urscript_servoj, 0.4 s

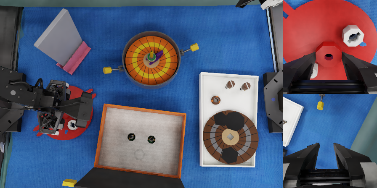R joints -51 -9 15 15 79 -79, 217 -224 244, -11 27 -96, 91 41 0, 25. L joints -7 -7 58 0 33 1, -29 250 22, 0 0 -100, -99 14 0, 44. Camera -141 -7 792, 21 2 -98, 1 -100 -2
servoj([-0.8832, -0.1552, 0.2643, 0.2625, 1.3758, -1.3826]) # right
rq_move(162) # right
servoj([-0.1171, -0.1186, 1.0071, -0.0032, 0.5718, 0.0117]) # left
rq_move(93) # left

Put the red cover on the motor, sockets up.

rq_move(157) # right
servoj([-0.1126, -0.2327, 0.9420, 0.0011, 0.7350, 0.0145]) # left
rq_move(255) # left
